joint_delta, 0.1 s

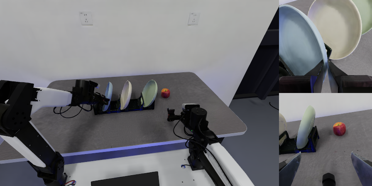R joints 5 0 0 -11 -4 10, 235 -271 128, 97 13 -22, 9 -98 -19, 88. L joints -18 84 45 4 24 12, 360 103 138, 56 -62 -55, -70 -71 8, 5. Camera -283 5 627, 81 -11 -58, -14 -99 0

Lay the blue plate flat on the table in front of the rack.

L499497501504492495495
